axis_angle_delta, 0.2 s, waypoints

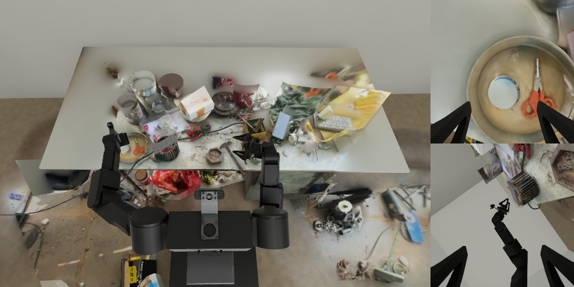R 447 -126 226, 34 91 -24, -57 0 -82, 80. L 532 525 112, 39 14 -91, 34 -94 0, 73. Camera -106 -18 1293, 47 0 -88, -2 -100 0

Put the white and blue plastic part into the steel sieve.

right position: 0.0 0.0 0.0; rotation: -0.98 -0.18 0.09 0.6; gripper: 8.2
left position: -0.9 0.1 0.7; rotation: -0.04 0.34 0.94 0.3; gripper: 7.4
